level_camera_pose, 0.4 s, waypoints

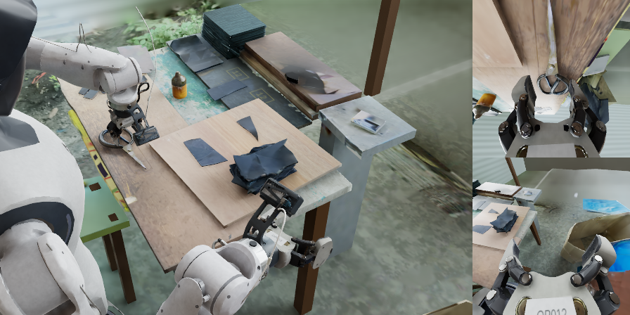R 128 744 647, 67 27 69, 72 -1 -70, 126. L -325 984 1205, -7 99 11, -80 1 -60, 67. Camera 1035, 0 66 75, 100 0 0
R532686412567527569572499430126 L419746551493599511420501440067

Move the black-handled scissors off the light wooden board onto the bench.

L419752550492599511420500440052
